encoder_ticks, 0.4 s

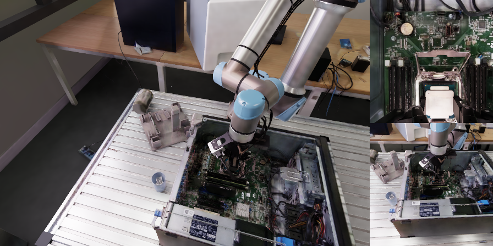R joints 60 -104 147 -133 -90 61, 313 -24 49, 0 0 -100, 100 0 0, 43. Camera 766 -83 725, -66 -18 -73, -26 97 0
2734,862,3718,540,1028,2744,43

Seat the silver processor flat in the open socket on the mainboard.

2733,875,3726,519,1028,2744,32
